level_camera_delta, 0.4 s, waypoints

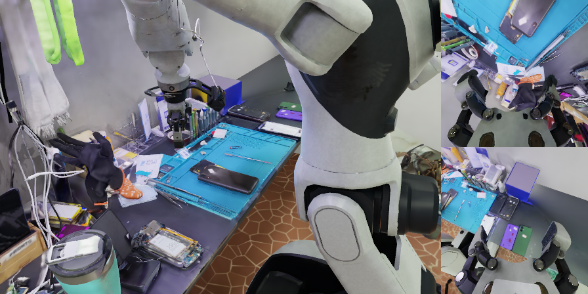R 276 271 1264, -81 58 10, 12 -1 99, 120. L -106 397 785, 3 97 25, 5 25 -97, 120. Camera 549, 0 49 87, 100 0 0

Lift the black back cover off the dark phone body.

L599548498470549490500
